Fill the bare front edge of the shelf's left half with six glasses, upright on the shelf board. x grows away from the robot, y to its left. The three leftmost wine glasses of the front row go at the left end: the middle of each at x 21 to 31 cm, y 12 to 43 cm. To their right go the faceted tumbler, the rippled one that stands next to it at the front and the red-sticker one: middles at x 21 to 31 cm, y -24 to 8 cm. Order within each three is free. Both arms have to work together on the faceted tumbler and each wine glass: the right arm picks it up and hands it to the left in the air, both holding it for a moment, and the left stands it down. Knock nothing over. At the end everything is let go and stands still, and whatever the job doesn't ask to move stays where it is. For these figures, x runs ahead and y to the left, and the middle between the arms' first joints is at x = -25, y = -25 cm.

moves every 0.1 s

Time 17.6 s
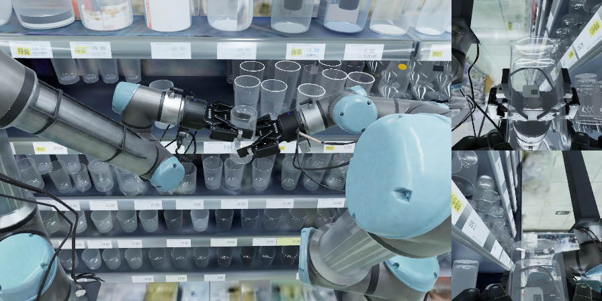C539 R509624412409542497503499400063 L519609413597526503496500600066

L500500500500500500460
hold
hold
R500499500500500500524
R500499500500500500524 L500499500
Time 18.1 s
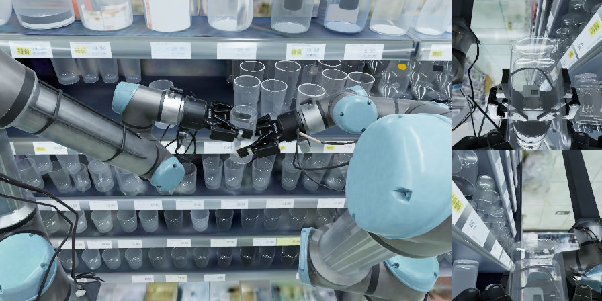C539 R509624412409542497503499400063 L519609413597526503496500600066

R500499500500500500524
R500499500500500500524
R503499500500500500522 L497499500
R507500500500500500507 L493499500500499500490
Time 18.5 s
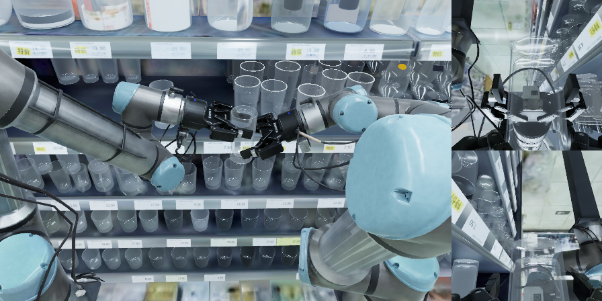C539 R509624412409542497503500400087 L519609413597526503497500600066

R525500502500502500500 L476499501500496500490
R542500504500504500500 L458500503500493500490
R566500507500508500500 L434501507500489500490
R584499510500511500500 L416501510500485500490
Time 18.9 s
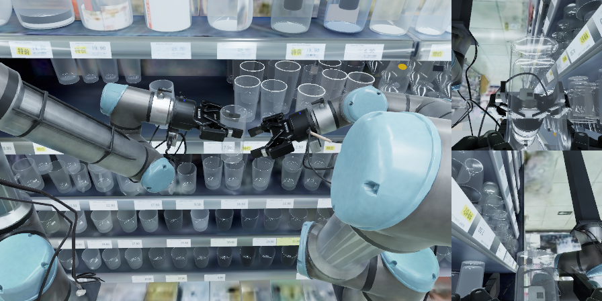C539 R518624414409542500500500400087 L510609414596526508492501600066

R597499511500515500500 L402501514500481500490
R605498512500517500500 L395501516500478500490
R609498513500521500500 L392501521500475500490
R610498514500524500500 L391500524500473500490
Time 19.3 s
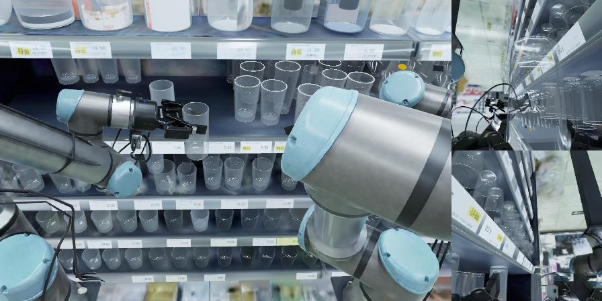C539 R543624417410543513486500401087 L486609418593526524475501597066

R610498515500528500460 L393501530500471500490
R609499517500530500460 L394501534500470500490
R607499518500533500460 L397501540500468501490
R604499520500536500490 L400501544500467501490
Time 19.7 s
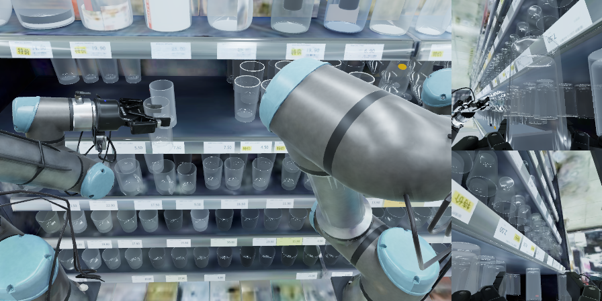C539 R569624422416543534462500408067 L460609426585526547452500587066

R598499521500539500462 L407501553500466501490
R591500523500542500477 L412500561500466500490
R582500525500544500489 L430501573500468500490
R576501526500546500489 L446500583501469500490
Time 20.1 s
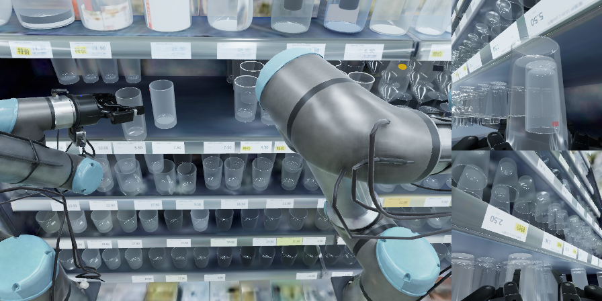C539 R591623428433543560433500426038 L440609441568527568429500571066

R571500528501545500500 L463502579501475500490
R568500529501543501500 L476504572500480500490
R564500530501539501500 L486508552500487500490
R561499531501534501500 L492511534500492500490
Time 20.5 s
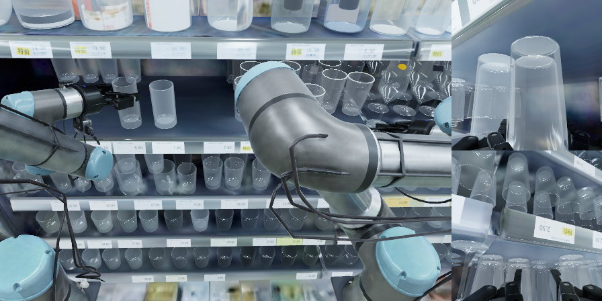C539 R608624435459543580411500454036 L433610458555526579418500557066

R555499531501528501500 L496511519500495500490
R550498531501524500500 L498510510
R542498529501519500500 L498507505
R535498526501516500500 L499505502
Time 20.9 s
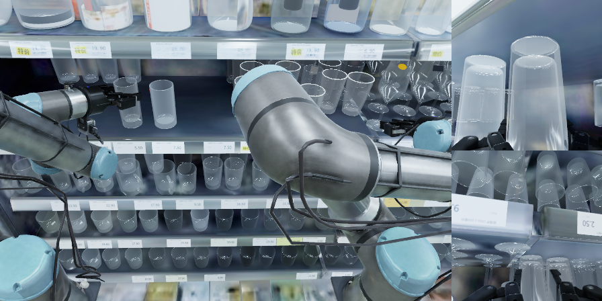C539 R621624442477543587403500475036 L432613461553526581416500555066

R525498519501511501500 L499503501
R516499513501507501500 L499502500
R509500508500504501500
R505501504
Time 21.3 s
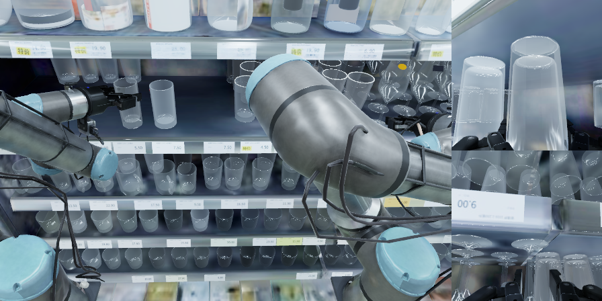C539 R626623446483542589402500482036 L432613461552526581416500554066

R502501502
R501502501
hold
hold
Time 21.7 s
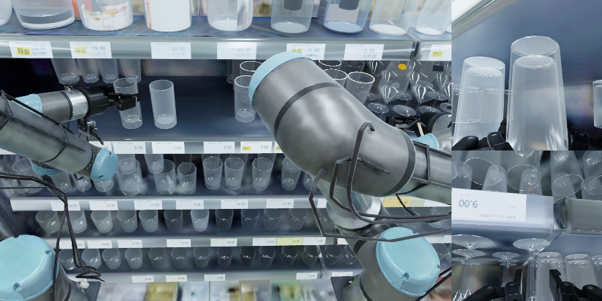C539 R627623446484542589402500482036 L432613461552526581416500554066

hold
hold
hold
hold
hold
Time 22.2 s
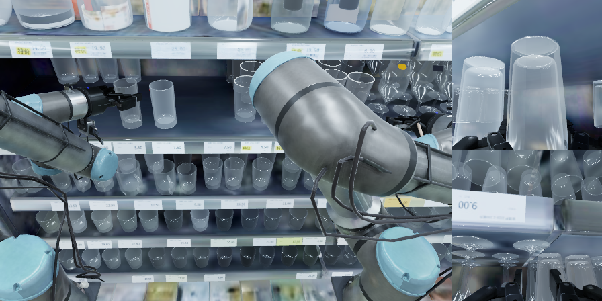C539 R627623446484543589402500482036 L432613461552526581416500554066

R500501503 L500500500500500500522
R499503506 L500500500500500500522
R498509519 L500500500500500500522
R496515530 L500500500500500500522
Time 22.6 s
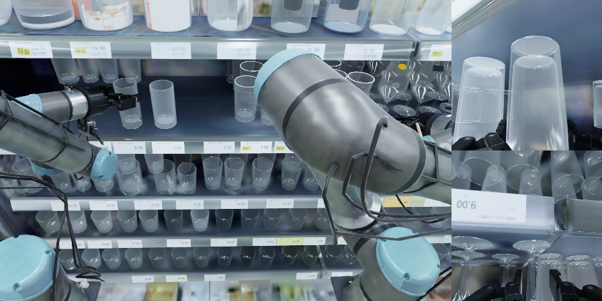C539 R627624448484543589402500482036 L432613461552526581416500554078

R494520540 L500500500500500500517
R492523546
R492519540 L495498492
R493516532 L491497485
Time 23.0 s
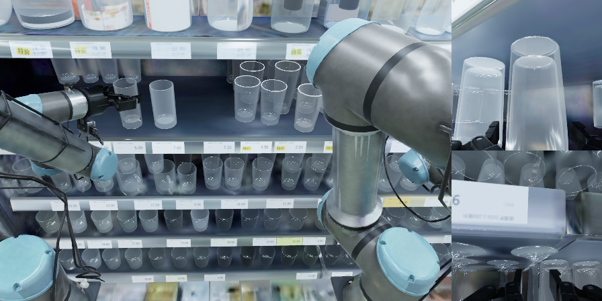C539 R625629458484543589402499482036 L432613461552526581416500554087

R495509521501500500463 L482494472
R497505512501500500463 L476492461
R499502506501500500463 L474491460
R500500503 L475492461
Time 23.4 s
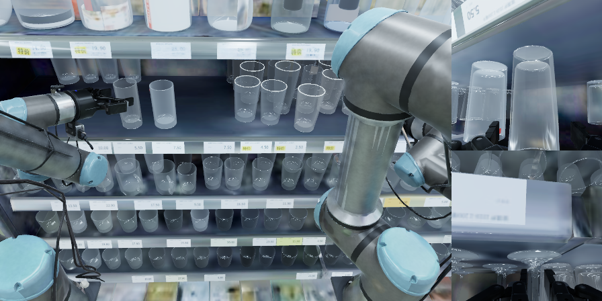C539 R624631461484542589402499482016 L427611453552526581416500554087

R500496501500500499476 L482494471
R500491501500500499491 L488496481
R500487500500500499491 L494498489
R500485500500500500491 L497499494
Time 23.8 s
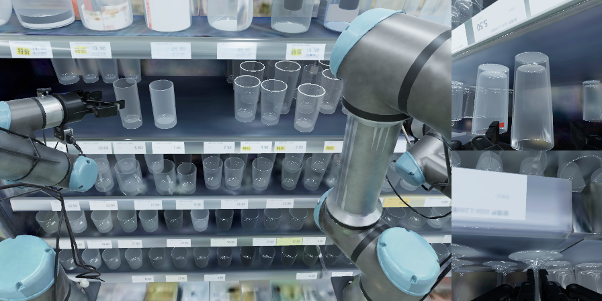C539 R624630462484542589402500482009 L423610448552526581416500554087

R501487500 L499499497
R501491500
R501494500
R500496500
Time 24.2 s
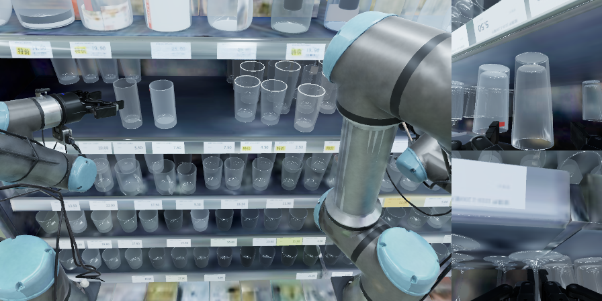C539 R624628462484542589402499482009 L423610447552526581416500554087

R500497500
R500498500
hold
hold
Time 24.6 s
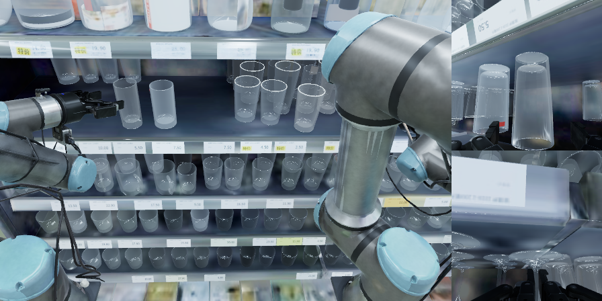C539 R624627462484542589402500482009 L423610447552526581416500554087

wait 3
R500500498
R499500496500499500491
R496500489500497500491
R493501482500494500491
R490501475500491500491
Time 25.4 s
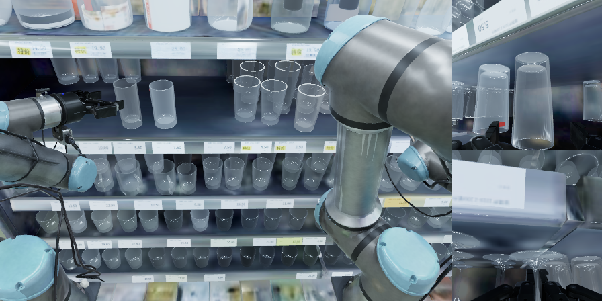C539 R624627460482542589402500480009 L423610447552526581416500554087

R487501470500490500491
R484501467500488500491
R482501466500487500491
R479500465501486500491
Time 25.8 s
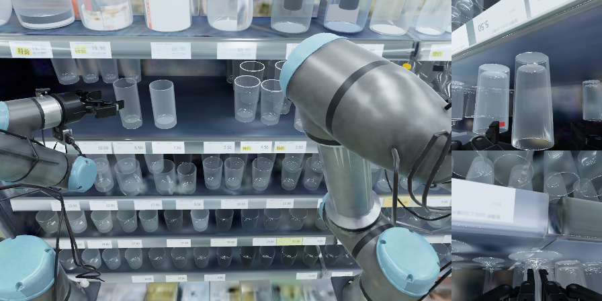C539 R620628452473543586404500471009 L423610447552526581416500554087

R477499465501485500491
R472499464501483500491
R468498464501482500491
R459498461500478500491 L502501498500501500500
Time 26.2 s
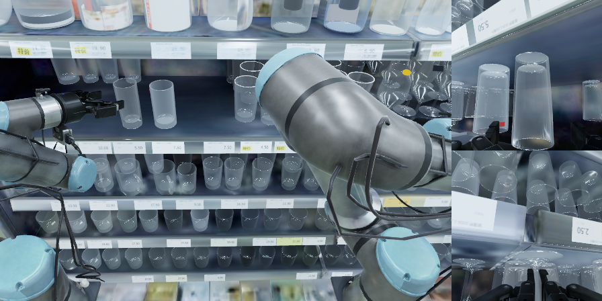C539 R615628443462543582409500458009 L423610447552526581416500554087

R451498459500475500491 L504501495500503500500
R437498457501471500491 L516501484500508500500
R426498456501467501491 L527502474500513500500
R414498458501465501491 L543503461501520499500
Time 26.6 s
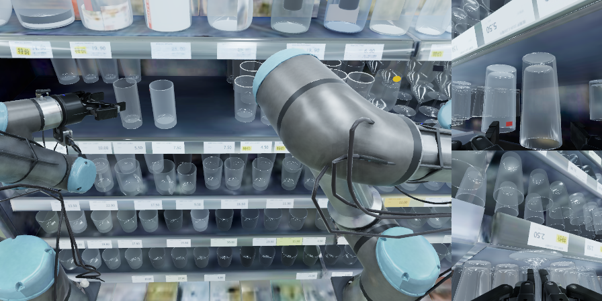C539 R601628434444543571421500439009 L426610444557526578419500559087

R407498460501463501491 L556504452501526499500
R401498463500463500491 L568505449502531498460
R398499466500463500491 L576505448502533498460
R395499468500464500491 L582505451502534498460
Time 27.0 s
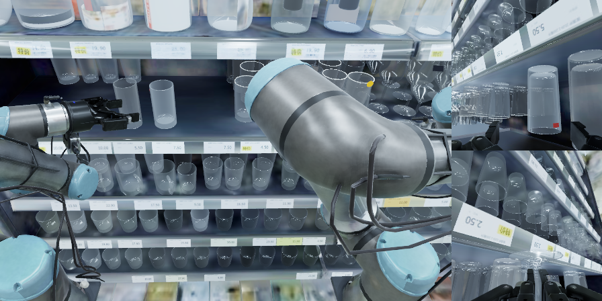C539 R578627425425542551443500418009 L442611433574524563435500576080

R394500470500465500491 L587506455502535498490
R392500472500466500491 L590506459501534498460
R391500473500467500491 L593505462501534497474
R390500476500469500491 L595505465501533497484
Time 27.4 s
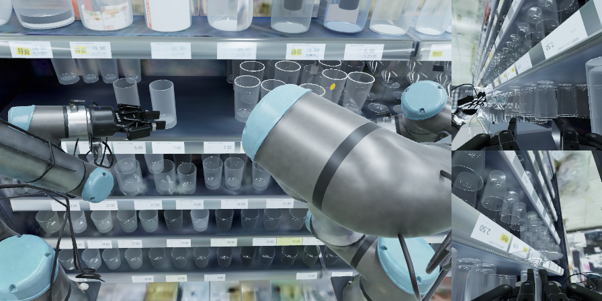C539 R552627419414543528469500405009 L463612423589522540459500591041

R388501478500470500491 L597504467501532497484
R390501481500472500491 L596504470501529497500
R392500483500475501491 L594504472501528497500
R409500486500480501491 L579504478501522497500
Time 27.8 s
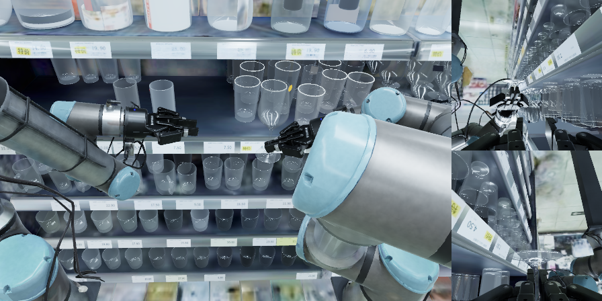C539 R526627415410543508492500400009 L486613416597520516483500599031

R424500489500484501491 L565503482500518497500
R448500492500489501491 L544503488500512498500
R467500495500493500491 L528502493500507499500
R482500497500496500491 L516501496500504500500
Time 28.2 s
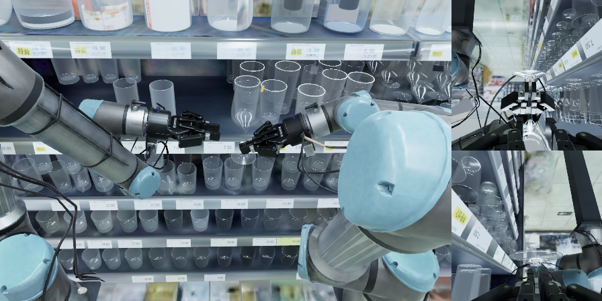C539 R512627413409542498502500400009 L498614413598518505495500600031

R491500498 L508501498
R496500499 L504501499
R498500499 L502501499
hold
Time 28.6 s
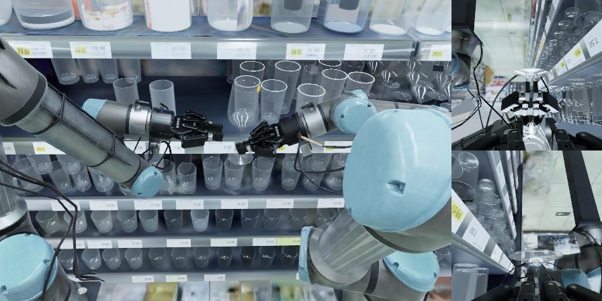C539 R510627412409542497504500400009 L500614412598518504496500600031

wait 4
L503500500
L507501500
L521503501
L534505502
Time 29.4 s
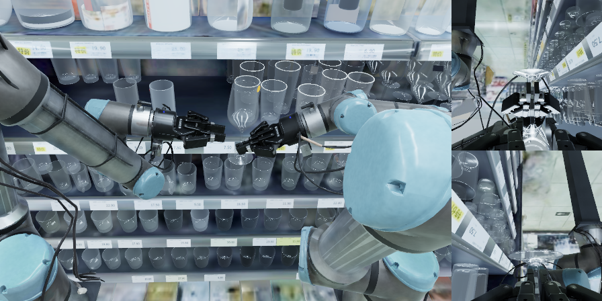C539 R510627412409542497504500400009 L502614412598518503497500600031

L546506502
L553508502
L546506501
L537505501
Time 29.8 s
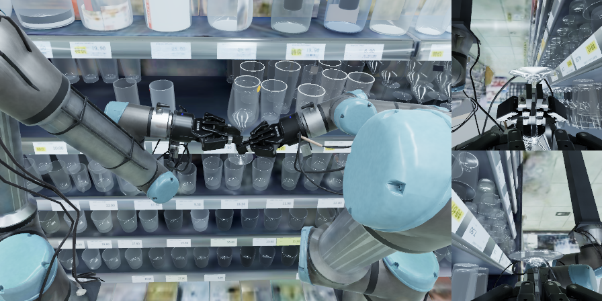C539 R510627412409542497504500400009 L513616413598518503497500600031

L523503501500500499468
L512502501500500499468
L506501501500500499468
L502500500
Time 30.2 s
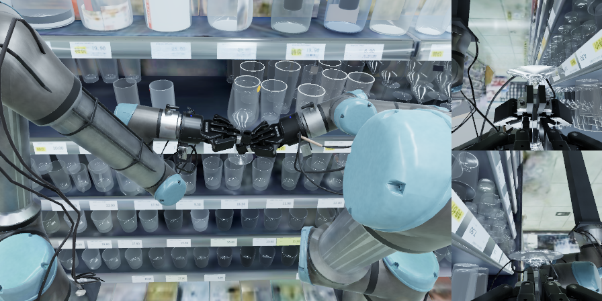C539 R510627412409542497504500400009 L518617413598518503497500600013

L501500500500500500483
L500500500500500500491
L500500500500500500491
L500500500500500500491
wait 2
R500500500499500500523 L500499500
